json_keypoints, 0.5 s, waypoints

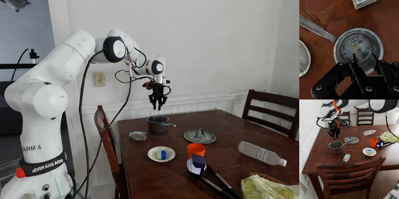R 709 130 164, -16 -2 -99, -16 99 0, 36. Camera -110 -617 494, 69 69 -23, 70 -71 -3
{"arm": {"points": [727.4, 133.0, 282.2, 713.1, 102.8, 163.6, 704.0, 157.6, 163.7]}}

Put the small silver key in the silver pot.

{"arm": {"points": [725.4, 132.2, 280.7, 708.8, 101.3, 162.5, 699.6, 156.4, 162.6]}}
